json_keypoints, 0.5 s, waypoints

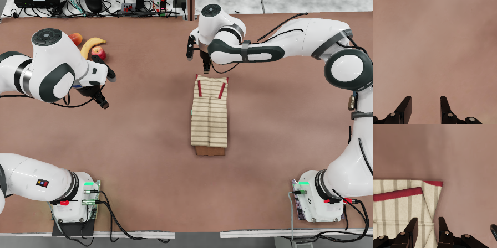R 557 -63 95, 0 -1 -100, 100 -8 0, 30. L 295 361 259, 0 0 -100, -73 -68 0, 39. Camera -94 19 1036, 36 2 -93, 0 -100 -2
{"right": {"points": [556.4, -61.9, 215.4, 531.9, -61.1, 95.3, 581.6, -65.2, 95.5]}, "left": {"points": [295.1, 361.8, 379.2, 273.2, 341.2, 259.2, 316.7, 381.5, 259.1]}}

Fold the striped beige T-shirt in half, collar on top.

{"right": {"points": [572.6, -37.8, 156.7, 548.3, -28.3, 36.9, 595.1, -46.7, 36.5]}, "left": {"points": [295.0, 361.9, 379.2, 273.0, 341.1, 259.3, 316.9, 381.7, 259.1]}}
